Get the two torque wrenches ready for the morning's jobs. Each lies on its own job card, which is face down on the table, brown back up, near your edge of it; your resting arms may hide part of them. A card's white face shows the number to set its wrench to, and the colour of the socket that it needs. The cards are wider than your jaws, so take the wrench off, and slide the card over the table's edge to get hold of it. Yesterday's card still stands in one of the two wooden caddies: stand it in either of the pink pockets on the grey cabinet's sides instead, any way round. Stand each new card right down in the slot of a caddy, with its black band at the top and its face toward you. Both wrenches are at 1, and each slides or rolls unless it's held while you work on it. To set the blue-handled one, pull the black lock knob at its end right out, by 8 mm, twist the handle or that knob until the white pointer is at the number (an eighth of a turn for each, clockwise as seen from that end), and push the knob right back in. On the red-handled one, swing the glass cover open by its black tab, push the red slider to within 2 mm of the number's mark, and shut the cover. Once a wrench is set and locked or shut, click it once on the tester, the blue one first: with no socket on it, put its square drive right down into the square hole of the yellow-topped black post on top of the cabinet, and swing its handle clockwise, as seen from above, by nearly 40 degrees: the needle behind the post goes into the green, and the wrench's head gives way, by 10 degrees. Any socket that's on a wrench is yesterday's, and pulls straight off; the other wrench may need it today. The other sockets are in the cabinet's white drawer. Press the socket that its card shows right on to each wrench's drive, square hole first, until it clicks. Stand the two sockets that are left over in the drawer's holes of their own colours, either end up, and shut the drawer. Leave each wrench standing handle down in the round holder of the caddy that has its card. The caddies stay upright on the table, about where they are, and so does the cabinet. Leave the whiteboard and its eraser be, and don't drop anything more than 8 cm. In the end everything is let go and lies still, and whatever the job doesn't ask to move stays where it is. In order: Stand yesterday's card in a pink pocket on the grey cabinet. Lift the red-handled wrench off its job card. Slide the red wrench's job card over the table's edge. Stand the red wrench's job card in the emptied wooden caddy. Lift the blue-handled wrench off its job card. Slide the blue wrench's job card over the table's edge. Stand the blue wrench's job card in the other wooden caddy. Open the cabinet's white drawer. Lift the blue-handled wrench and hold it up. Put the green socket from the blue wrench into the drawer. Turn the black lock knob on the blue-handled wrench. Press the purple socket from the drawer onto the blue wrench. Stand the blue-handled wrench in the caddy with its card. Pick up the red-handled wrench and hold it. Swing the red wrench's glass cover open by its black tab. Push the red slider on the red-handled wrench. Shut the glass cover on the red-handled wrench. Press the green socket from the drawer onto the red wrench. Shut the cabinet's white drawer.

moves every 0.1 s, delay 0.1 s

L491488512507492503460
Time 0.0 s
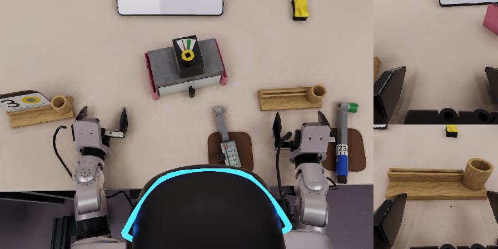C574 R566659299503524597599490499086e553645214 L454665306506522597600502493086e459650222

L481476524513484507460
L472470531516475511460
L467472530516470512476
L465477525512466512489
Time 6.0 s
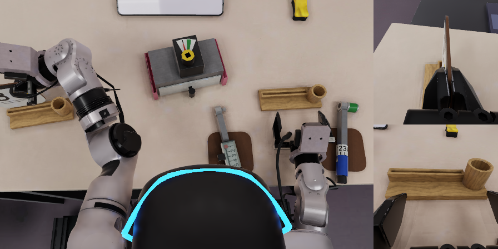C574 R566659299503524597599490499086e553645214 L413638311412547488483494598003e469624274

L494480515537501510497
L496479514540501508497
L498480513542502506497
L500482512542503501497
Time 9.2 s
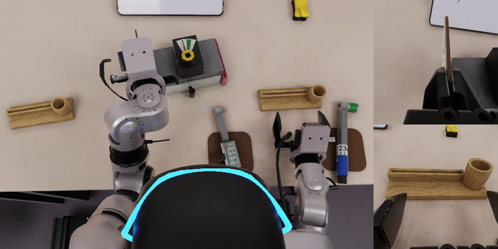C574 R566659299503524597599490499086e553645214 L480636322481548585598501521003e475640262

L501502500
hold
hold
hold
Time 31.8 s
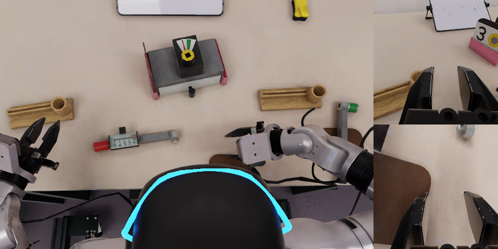C574 R527657283427568508481468593036e583605247 L435638289529519594596496471025e440634209

R511490479522482511500
R514491473521481511500
R521493464517481509500
R526495459514482508500
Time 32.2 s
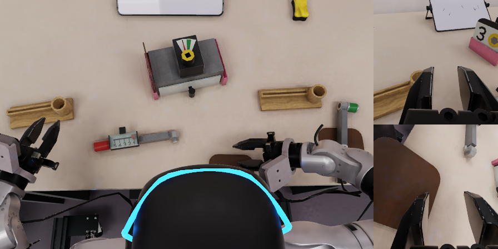C574 R532656275417555508470443576036e584603242 L435638289529519594596496471025e440634209

R530501460510486505500
R531507462507489503500
R529514469508495502500
R526520473509500502500
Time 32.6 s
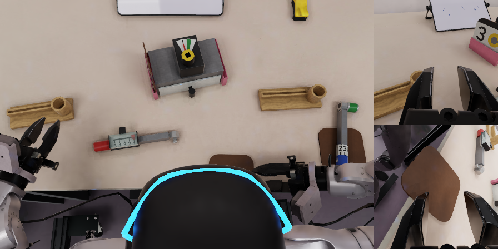C574 R542657263412548502464431563036e585603238 L435638289529519594596496471025e440634209

R517521482515506505500e501517481
R510519488521510508500e500522477
R504513496528515508500
R503508502532518507500
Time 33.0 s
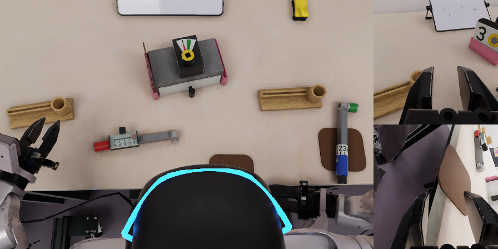C574 R547664255409538519476418552036e585609231 L435638289529519594596496471025e440634209

R501505502531522505500
R501504501529523504500
R501502498523523501500
R500502495519521500500
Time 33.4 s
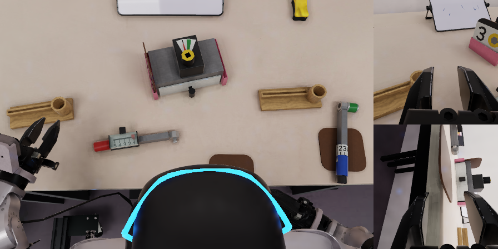C574 R546667256418517554495403522036e582617221 L435638289529519594596496471025e440634209

R498501491514518500500
R495502490512516500500
R497502490506509500500
R498502492501503500500
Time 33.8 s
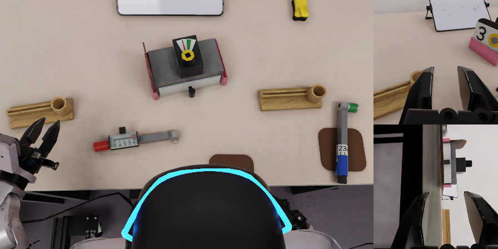C574 R544668254433503574499400504036e577623213 L435638289529519594596496471025e440634209

R499501493
R498501493
R498501493
R498502493
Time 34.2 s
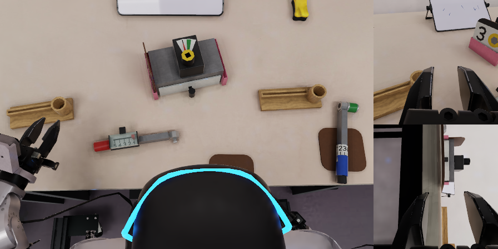C574 R545668254434502575498400502036e576624212 L435638289529519594596496471025e440634209

R498501494
R498501495
R499500497
hold
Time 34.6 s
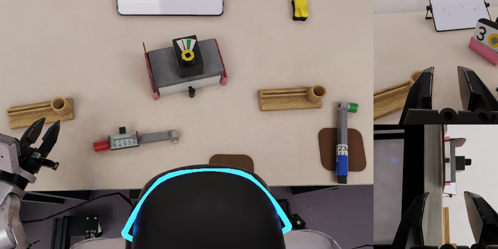C574 R544668252434503575499400503036e576624211 L435638289529519594596496471025e440634209

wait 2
R493500504
R486500508
R481501511
R480501512
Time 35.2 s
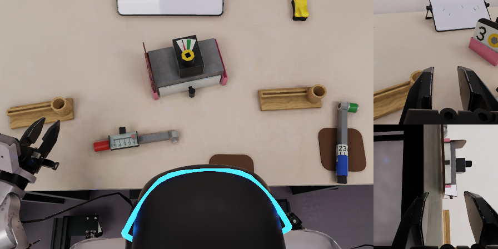C574 R541668254433504575499400504036e576624211 L435638289529519594596496471025e440634209

R480500512
R481500512
R487500509
R494500505
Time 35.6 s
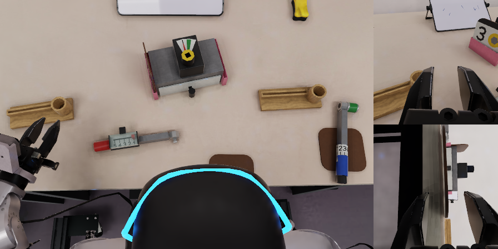C574 R535668257433504575499400504036e574626211 L435638289529519594596496471025e440634209

R498500502
R499499502
R499499502501500500464
R499499502501500500464
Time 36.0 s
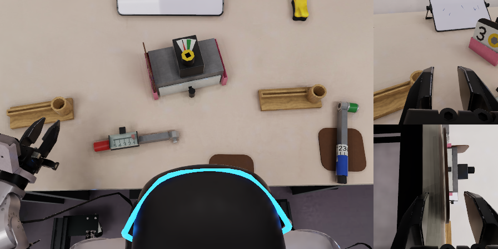C574 R534668258433504574499400504029e574627211 L435638289529519594596496471025e440634209

R499500501501500500478
hold
hold
hold
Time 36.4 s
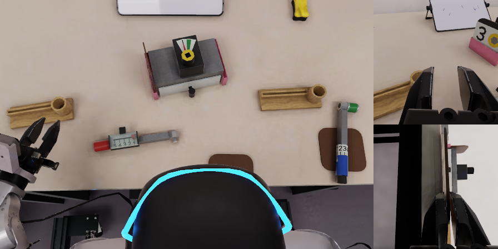C574 R534668258433503574499400504003e574627211 L435638289529519594596496471025e440634209

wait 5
R500491500
R500482500
R499475501
R500473503
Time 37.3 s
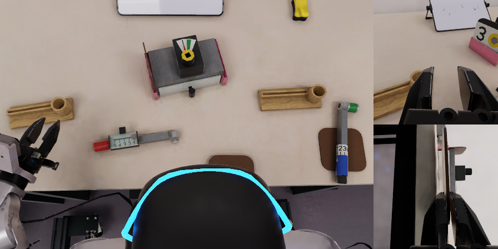C574 R534665257433504574499400504003e575624211 L435638289529519594596496471025e440634209

R513475518500505495498
R527478532499509489498
R530475547494514493498
R526470555489517501498
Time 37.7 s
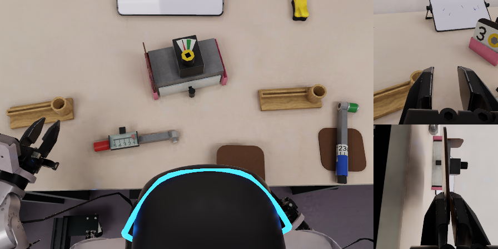C574 R539657263437511577491401507003e580616212 L435638289529519594596496471025e440634209

R518474555484518510498
R513481551480518515498
R507486544479515520498
R502488538478511523498
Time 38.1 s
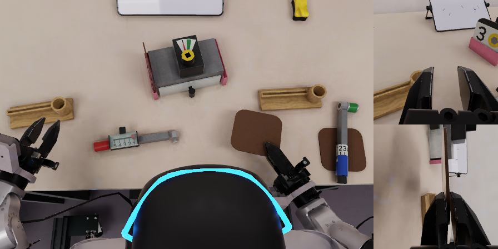C574 R545650280453523585502404528003e583610218 L435638289529519594596496471025e440634209

R495487531479507526498
R490485527479504528498
R484483521478501530498
R481482517478498531498
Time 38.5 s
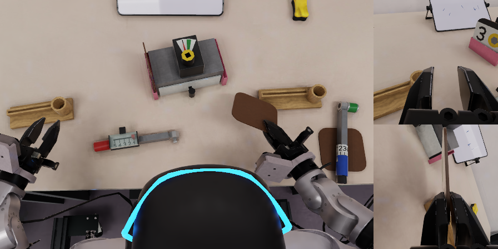C574 R543647291452533581533421551003e584610224 L435638289529519594596496471025e440634209

R479485511476496531498
R480487507475494531498
R478487502475492532498e499510511
R477484500476490532498e498513511
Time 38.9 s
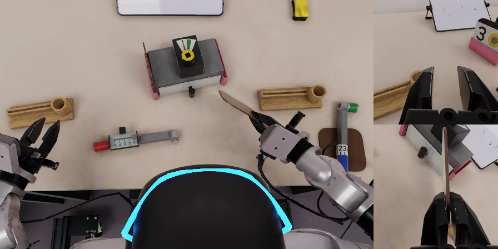C574 R536644294436536567552457573003e584611229 L435638289529519594596496471025e440634209

R476481497477486531498
R476481494478483530498
R476481490479481529498
R477480488480479528498
